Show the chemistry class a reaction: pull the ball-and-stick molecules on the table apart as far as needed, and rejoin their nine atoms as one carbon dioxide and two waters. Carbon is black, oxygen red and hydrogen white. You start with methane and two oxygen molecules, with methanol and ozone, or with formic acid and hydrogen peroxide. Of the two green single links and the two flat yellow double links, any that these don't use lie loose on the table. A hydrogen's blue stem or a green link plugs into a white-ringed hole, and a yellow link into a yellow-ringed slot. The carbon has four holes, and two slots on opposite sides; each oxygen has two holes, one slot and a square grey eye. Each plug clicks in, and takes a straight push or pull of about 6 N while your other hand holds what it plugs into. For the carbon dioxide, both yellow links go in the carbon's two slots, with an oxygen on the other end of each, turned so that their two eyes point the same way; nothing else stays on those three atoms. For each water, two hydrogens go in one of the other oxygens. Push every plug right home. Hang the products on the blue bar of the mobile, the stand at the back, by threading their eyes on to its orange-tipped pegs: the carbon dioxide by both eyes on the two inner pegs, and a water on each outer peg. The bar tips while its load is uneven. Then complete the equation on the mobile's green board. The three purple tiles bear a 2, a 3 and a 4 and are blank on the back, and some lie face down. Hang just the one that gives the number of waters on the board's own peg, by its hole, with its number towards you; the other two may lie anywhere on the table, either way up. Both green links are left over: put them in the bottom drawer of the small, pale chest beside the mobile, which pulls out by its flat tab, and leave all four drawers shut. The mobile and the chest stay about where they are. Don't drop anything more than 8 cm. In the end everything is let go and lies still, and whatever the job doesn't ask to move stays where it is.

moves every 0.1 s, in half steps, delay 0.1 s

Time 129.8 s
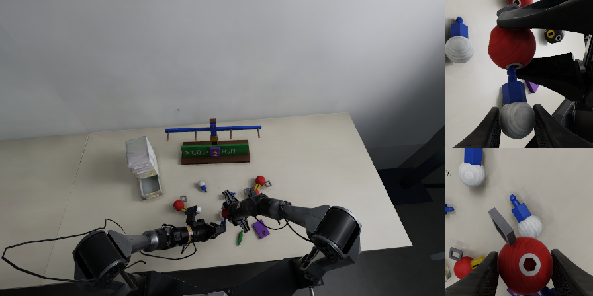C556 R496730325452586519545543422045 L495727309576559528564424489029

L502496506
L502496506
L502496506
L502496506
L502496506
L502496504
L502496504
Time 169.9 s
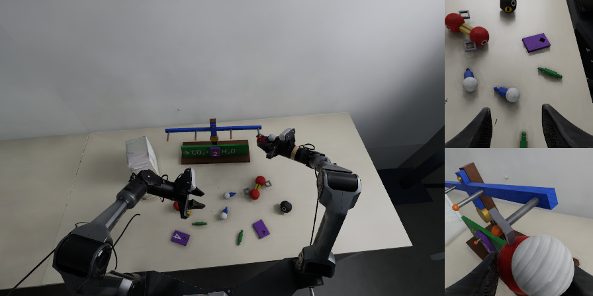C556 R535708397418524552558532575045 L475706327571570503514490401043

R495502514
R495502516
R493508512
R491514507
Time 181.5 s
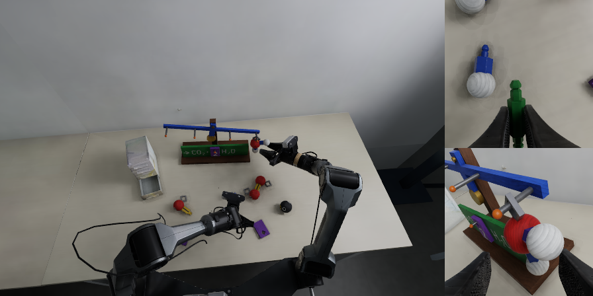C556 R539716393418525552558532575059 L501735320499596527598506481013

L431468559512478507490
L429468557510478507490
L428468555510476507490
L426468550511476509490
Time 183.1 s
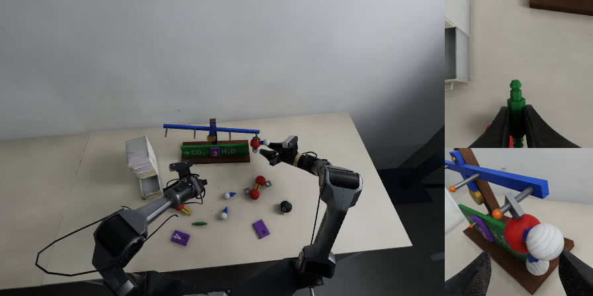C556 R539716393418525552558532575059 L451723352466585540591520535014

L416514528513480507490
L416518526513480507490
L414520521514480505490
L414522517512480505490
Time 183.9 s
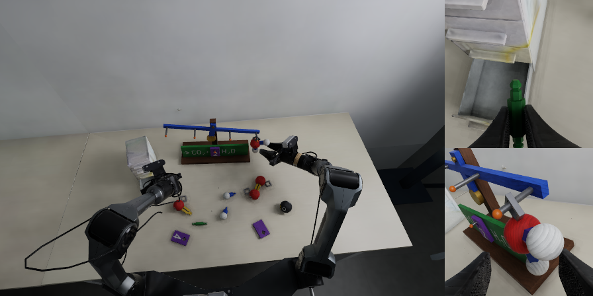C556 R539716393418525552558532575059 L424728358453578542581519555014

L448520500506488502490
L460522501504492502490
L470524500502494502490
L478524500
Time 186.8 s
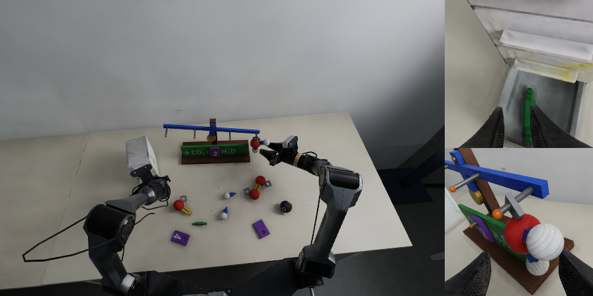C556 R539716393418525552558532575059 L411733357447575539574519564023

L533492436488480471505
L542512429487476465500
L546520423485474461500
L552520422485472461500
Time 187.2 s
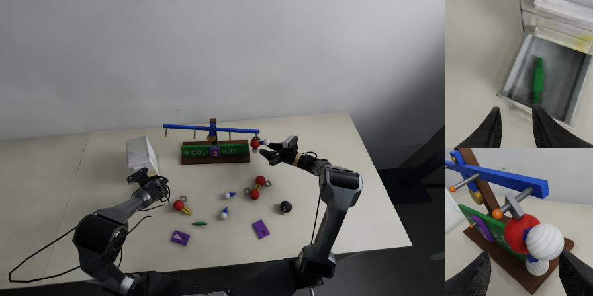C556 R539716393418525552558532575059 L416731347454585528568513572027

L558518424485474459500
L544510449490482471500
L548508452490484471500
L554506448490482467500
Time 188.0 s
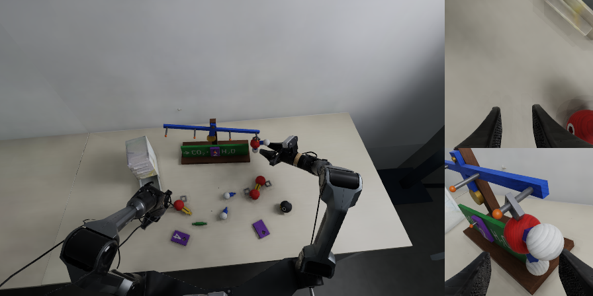C556 R539716393418525552558532575059 L432735326484599505548504588027

L589508471491474457500
L590506483493472457500
L589502491495472458500
L589502497495470458500
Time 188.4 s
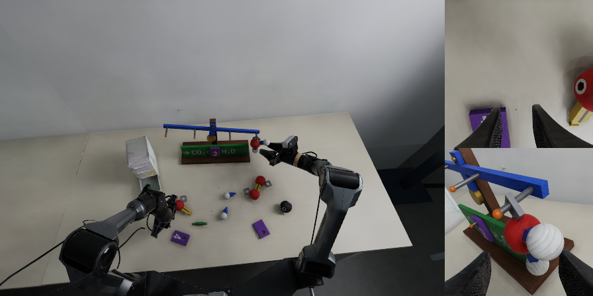C556 R539716393418525552558532575059 L445737320505600495534503594027

L582500500495470461500
L574498506497472466500
L558498508500478474500
L547498512500480478500
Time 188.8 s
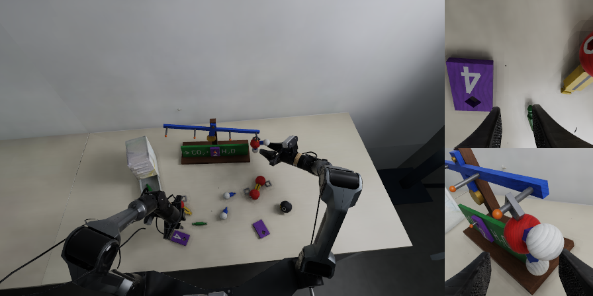C556 R539716393418525552558532575059 L456736319525597493518502598027

L541496513502482480500
L535496513501482482500
L531496512501484486500
L527496512503486488500
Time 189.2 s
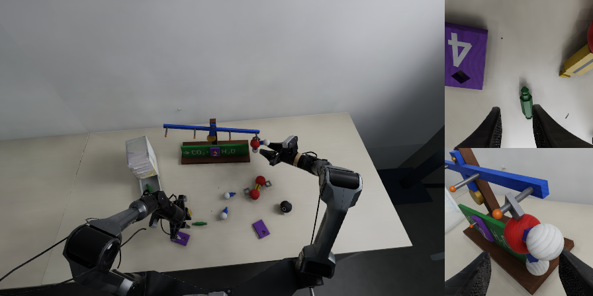C556 R539716393418525552558532575059 L462736320535593494509503600027

L519498512503492492500
L519498513503490492500
L519498513503490490500
L521496516503488490500
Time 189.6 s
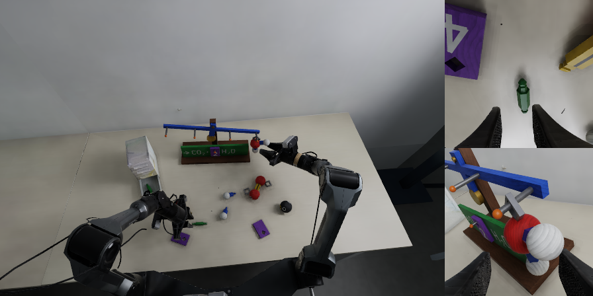C556 R539716393418525552558532575059 L464735320539592495503504600027

L515496513505492492500
L509498513504494494500
L507500511504498496500
L505498510
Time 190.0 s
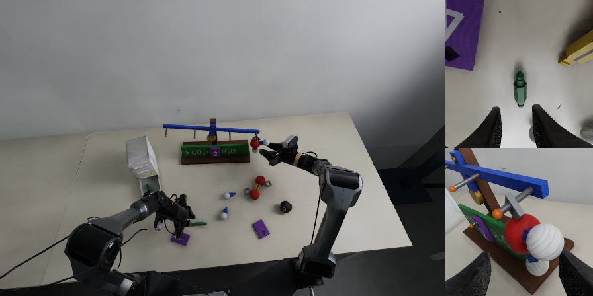C556 R539716393418525552558532575059 L466735321542591497500504600027

L503498510
L503498510
L503498510
L503500508
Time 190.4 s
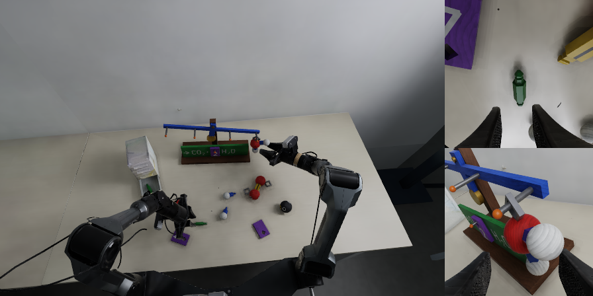C556 R539716393418525552558532575059 L467735321543590497500503600027

L502500504
hold
hold
hold
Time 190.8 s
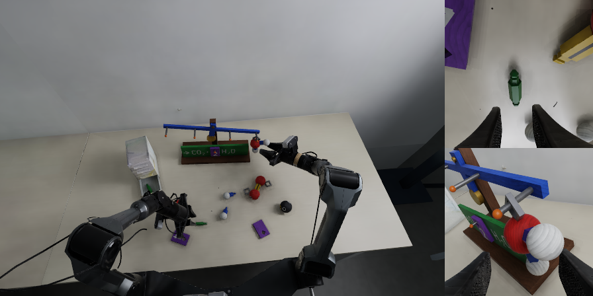C556 R539716393418525552558532575059 L467735322543590499499502600027

hold
L508516501500500502500
L514528501
L518534501
L514526501
L512522499
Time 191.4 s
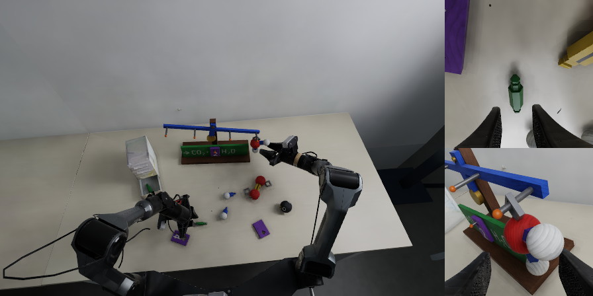C556 R539716393418525552558532575059 L469739323542591498499502600027

L510522497500500502500
L508522495
L506520496
L506516496
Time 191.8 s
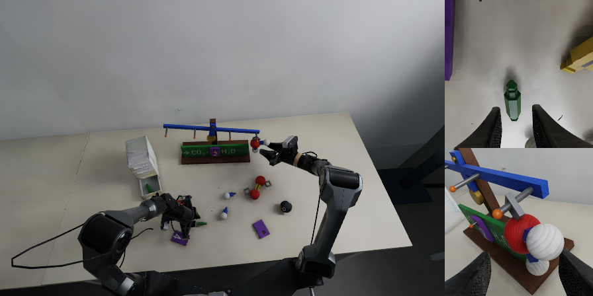C556 R539716393418525552558532575059 L470742323542591499499502600027

L506516496
L506516496
L504512496
L502508496
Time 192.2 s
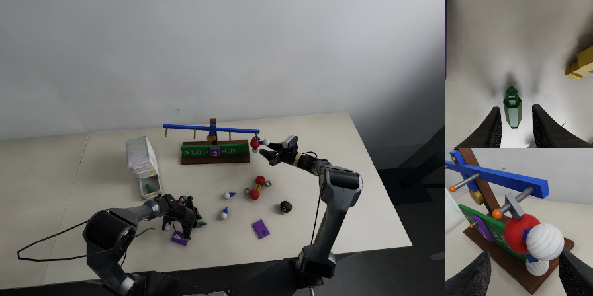C556 R539716393418525552558532575059 L471745323542591499499502600027

L500504494
L500502494
L500502494
L500502494
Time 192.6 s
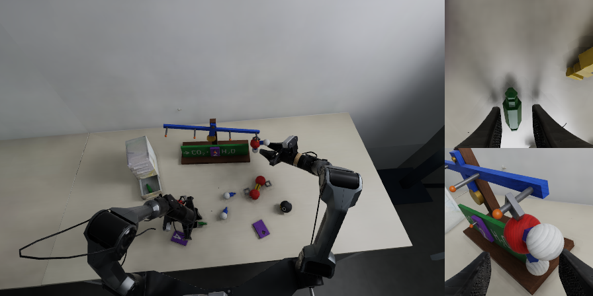C556 R539716393418525552558532575059 L472745323542591499499501600027

L500502496
hold
hold
L498500500500500502473
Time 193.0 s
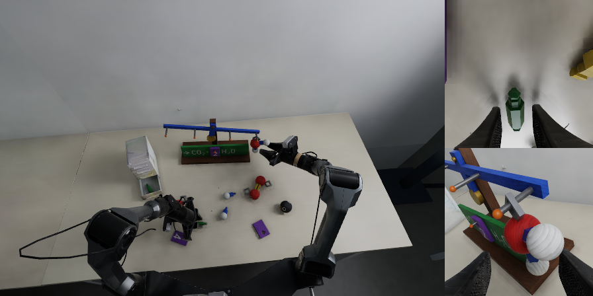C556 R539716393418525552558532575059 L472745323542591499499502600027

L500500500500500502473
L500500500500500500487
L498500500500500500487
L498500500502502500487
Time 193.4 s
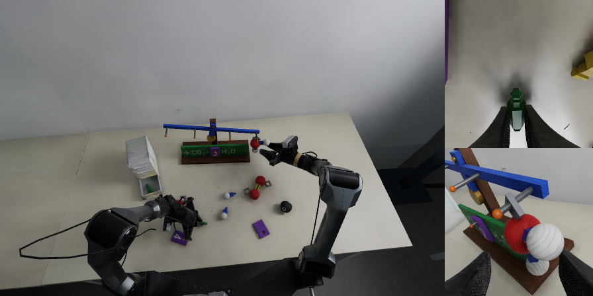C556 R539716393418525552558532575059 L472745322541591499499502600013

hold
hold
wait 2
L500484500
L500468500
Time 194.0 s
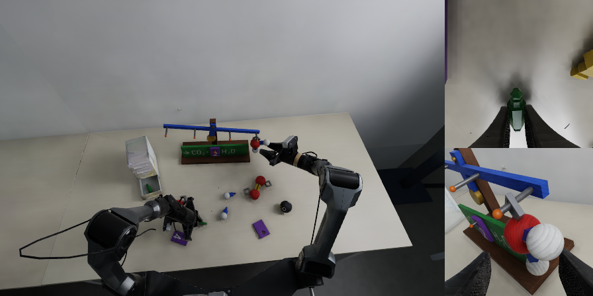C556 R539716393418525552558532575059 L472745322541591499499502600013

L487446511504506504490
L476428520507514509490
L459430535513520517490
L444438546516520523490
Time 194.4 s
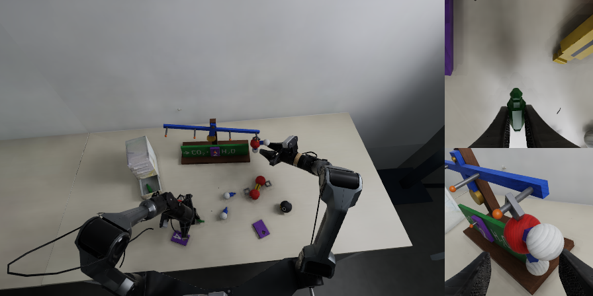C556 R539716393418525552558532575059 L469738324538593500505498600013

L449454540512516521490
L445458540512514521490
L441456540514512523490
L439454541514510523490
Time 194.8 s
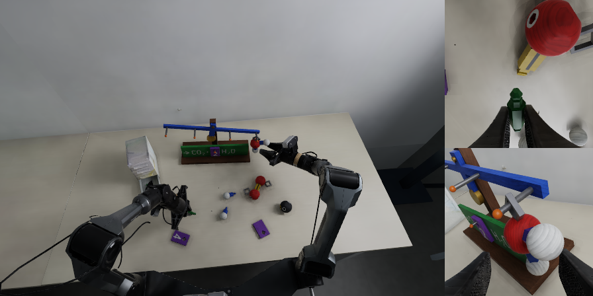C556 R539716393418525552558532575059 L459731330525597504517491598013

L434454545516506527490
L430456547516504527490
L428458545516504527490
L424470548516502529490
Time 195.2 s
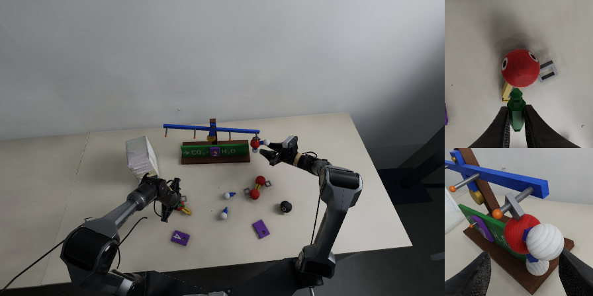C556 R539716393418525552558532575059 L450727336512599511523487596013

L424482552518502531490
L428490551518502529490
L428498555518504527490
L427504561520506528490
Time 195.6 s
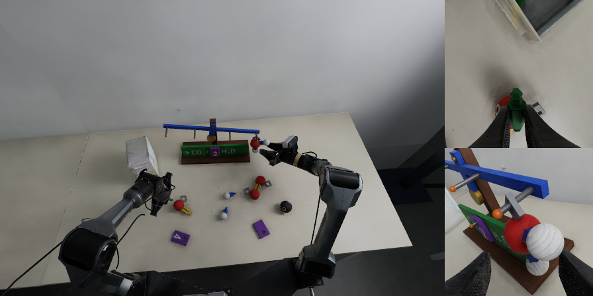C556 R539716393418525552558532575059 L438725342496598518529484594013

L435506559518506525490
L435508559518510527490
L433508561518512529490
L442506554516510525490
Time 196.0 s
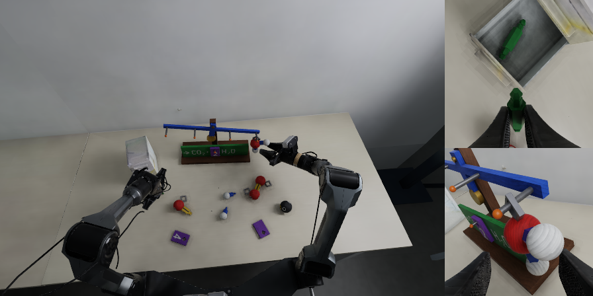C556 R539716393418525552558532575059 L427727351483595528538480591013

L450510548514512521490
L459512543513512517490
L463514539511512515490
L474518530507506511490
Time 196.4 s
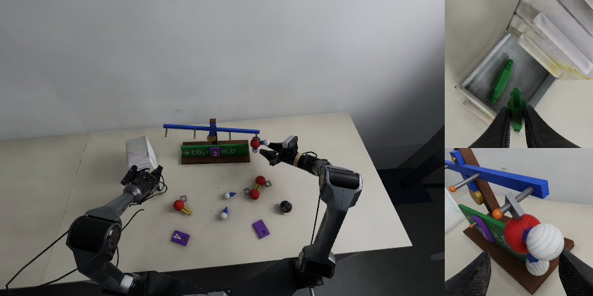C556 R539716393418525552558532575059 L419730358474590536547479586013

L484520521506502506490
L491520515
L493518512
L495514512
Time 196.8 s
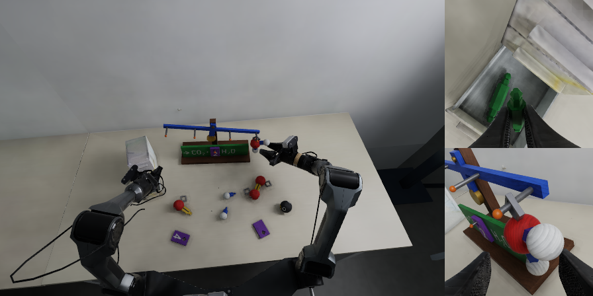C556 R539716393418525552558532575059 L417733360472588538551480584013

L495514510
L495514510
L493514508
L493508508
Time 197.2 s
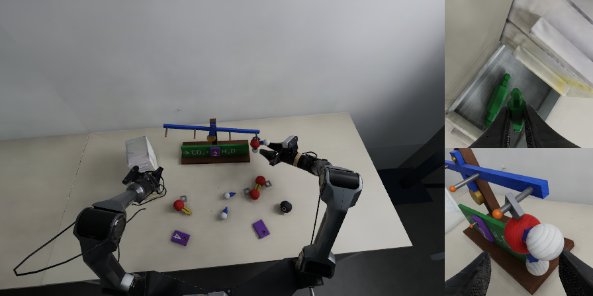C556 R539716393418525552558532575059 L417736361472588539551479584013

L496502506
L496500506502498500514
L496498506502498500509
L496498506502498500506
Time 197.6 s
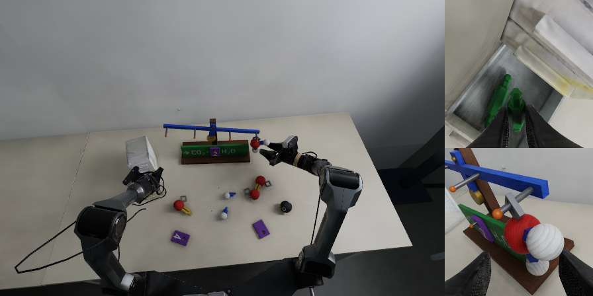C556 R539716393418525552558532575059 L417737361472588539551479584019

L496498504
L498498504
L498498504
hold
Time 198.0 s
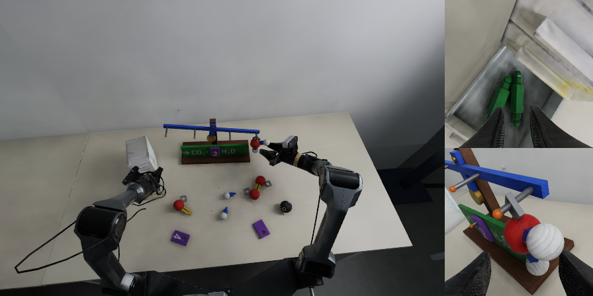C556 R539716393418525552558532575059 L416737361471588539550479584023

hold
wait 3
R487510491500500500475 L500488500
R473520480500500502475 L500480496
R458534469498502498487 L503462492
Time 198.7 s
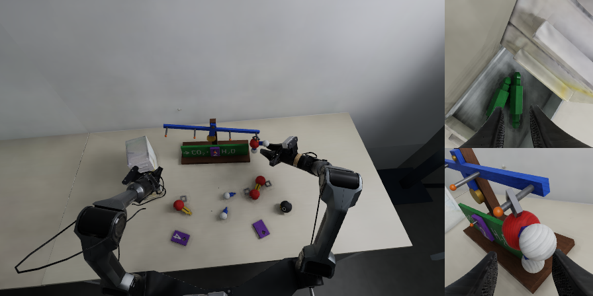C556 R538717392418525552558532575042 L416737362471587539550479584023

R447542464496504496500 L509448489500502498500
R456536473496504496500 L507454488
R466534495491512487500 L517464483496508496500
R473534514484520479500 L530472480494516494500
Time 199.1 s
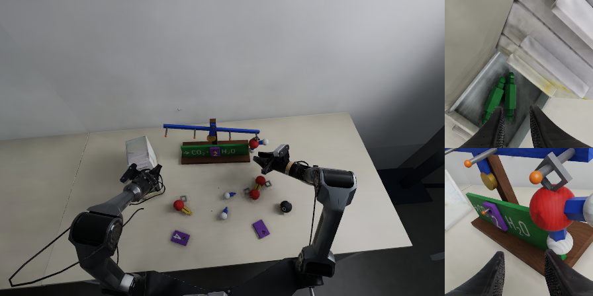C556 R530722386418526551558533575035 L417731361473587540551477583023

R478534524476528474500 L544480477495524490500
R480532527472532472500 L556490474497530488500
R486526523468536475500 L562498473499534488500
R491522517468538477500 L566500475501536488500
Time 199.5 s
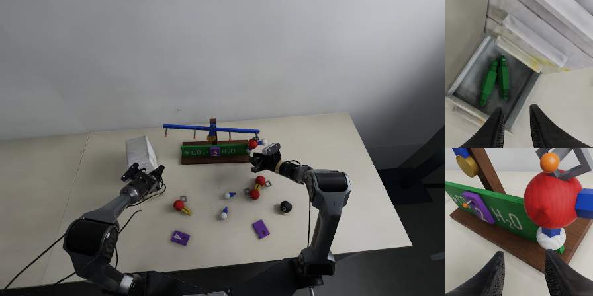C556 R525726388430543557571531564035 L423728358482589541559477577023

R493514512469540480500 L566496479505538486500
R496506506473542482500 L564492481507538487500
R496498496473542484500 L562486483511536489500
R499494488473544486500 L561484485515536489500
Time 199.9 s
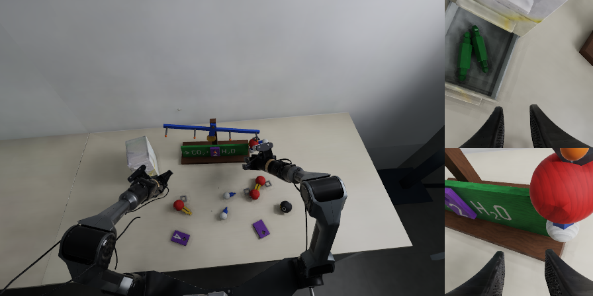C556 R522728387448560560585530544035 L432727355496589544572471564023

R500492476473544488500 L557492488519534491478
R500490468473546488500 L553502492521534494478
R504488454473546488500 L539522495524528500491
R504488444471544488500 L526536498526524504500
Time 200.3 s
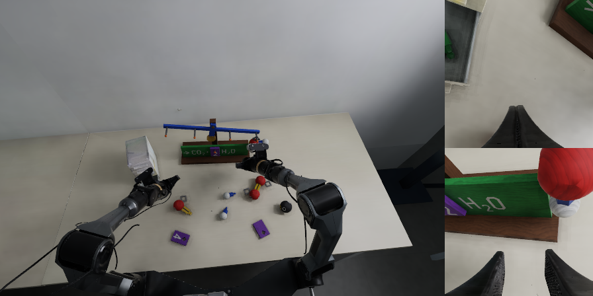C556 R521727382466572560594527520035 L440728353509585552581464546000

R505486432471544490500 L502546498527516514500
R506486422469544490500 L482550497525512520500
R506490444479532492500 L480532498519508517500
R508490442481528492500 L472522496515502519500
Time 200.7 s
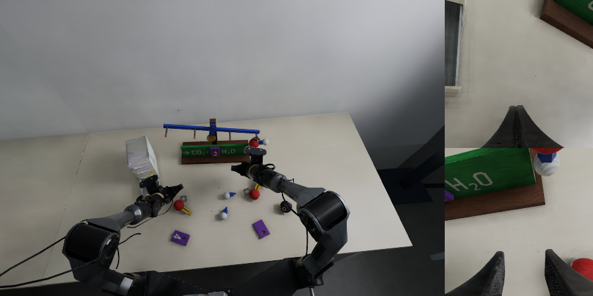C556 R520724370484583554597522496035 L440735352509578561587464533000

R509488433481528492500 L469520492514500521500
R509486436481528492500 L467520489510500523500
R510486429479528492500 L463520487508498523500
R510484423479528492500 L461516485508498525500
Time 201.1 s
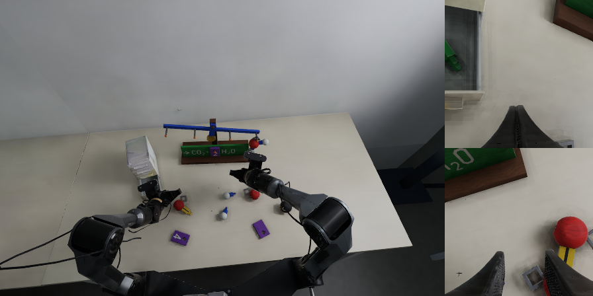C556 R520722360494588547597517481035 L436739352502575567591471530000

R510484419479526490500 L459516485508498525500
R515484415477528488500 L453514480506498529500
R519486413475528486500 L449512480506498531500
R517488431481522488500 L457510481504498526500
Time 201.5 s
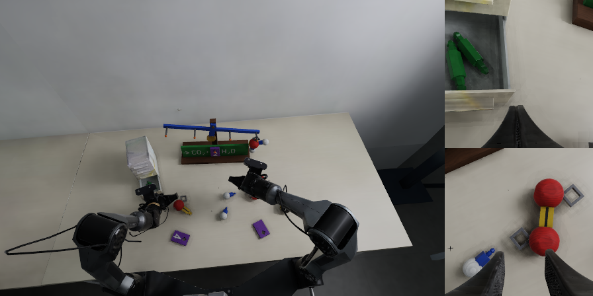C556 R521719347503593538594510468035 L429741350492571570594482529000

R522512476487518491500 L457508481504498526500
R525534516490514493500 L454506476504496528500
R525546540492510495500 L461504479502496524500
R525550546496506496500 L471502484501498516500
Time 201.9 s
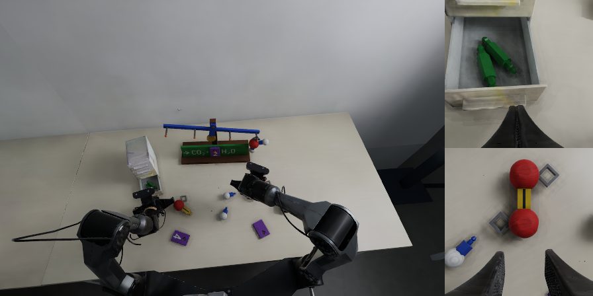C556 R524721343510595530591503460035 L422743347481568571595495530000

R519542546 L481502488499498510500
R515534539 L485502489499498508500
R515530533 L487502489499498508500
R514520523 L487502489500498506500
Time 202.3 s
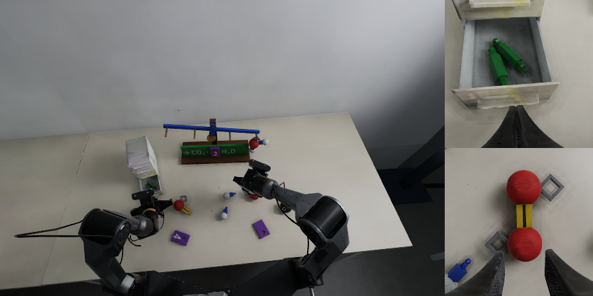C556 R526727349510595529591503458035 L420743347478566571595499530000

R513516519 L491502491
R513514517 L493502491
R513516517 L493502491
R513518517 L493502491
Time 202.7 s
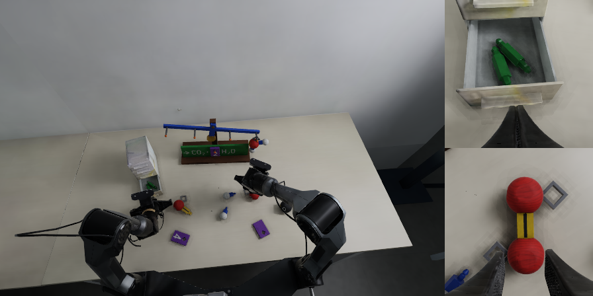C556 R527730351510595529591504458035 L419743346477566571595500530000

R513518517 L494502494
R515516517 L496502496
R513512513
R509508509
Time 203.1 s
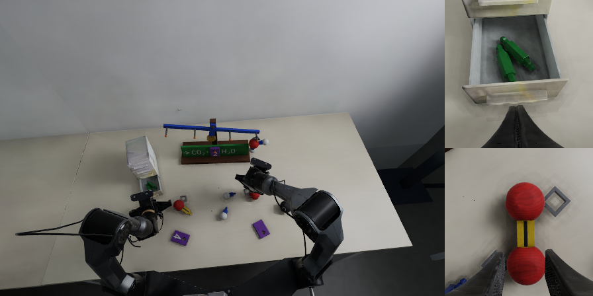C556 R528732353510595529591504458035 L418743346476566571595502531000

R508506507
R508504505
R508504505
R508504505
R506502504
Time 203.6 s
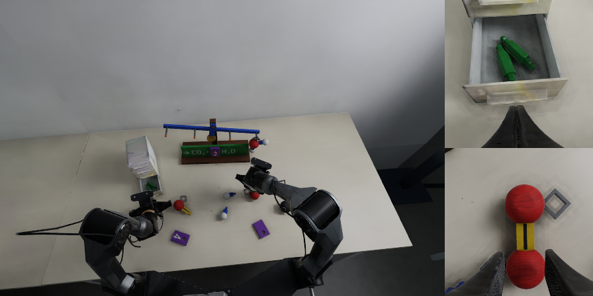C556 R529733354510595529591503458035 L418743345476566571595502531000

R504502502
hold
hold
hold
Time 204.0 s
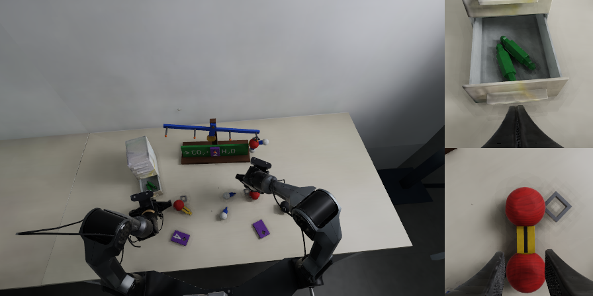C556 R529733355511595529591503458035 L418743345476566571595502531000

hold
L497500512
L494498526
L491498543
L488498557
L487498561
L487498563
